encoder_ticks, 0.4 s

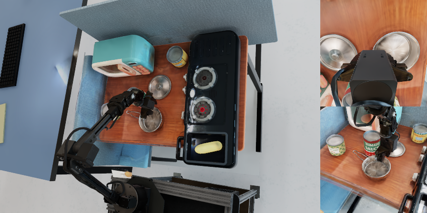R joints -3 25 16 3 49 94, 326 -12 36, -1 0 -100, -99 15 1, 29. Camera 160 -499 892, 17 46 -87, 11 -89 -45
2018,2334,2235,2082,2603,3114,29

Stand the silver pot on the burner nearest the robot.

2018,2357,2250,2088,2560,3103,27
